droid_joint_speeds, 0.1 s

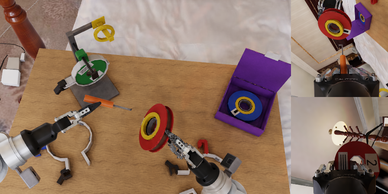R joints 3 33 -78 104 143 7 -74, 418 -46 416, 31 71 63, 47 46 -75, 43. L joints -1 3 49 -129 39 -2 -18, 460 136 422, 69 -72 -1, 31 31 -90, 17. Camera 154 -41 1076, 47 8 -88, 16 -99 0

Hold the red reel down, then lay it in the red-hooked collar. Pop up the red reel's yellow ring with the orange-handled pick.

[0.00, 0.00, 0.00, 0.00, 0.00, 0.00, 0.00, 1.00, 0.13, -0.17, 0.18, 0.04, -0.94, 0.41, -0.34, 1.00]
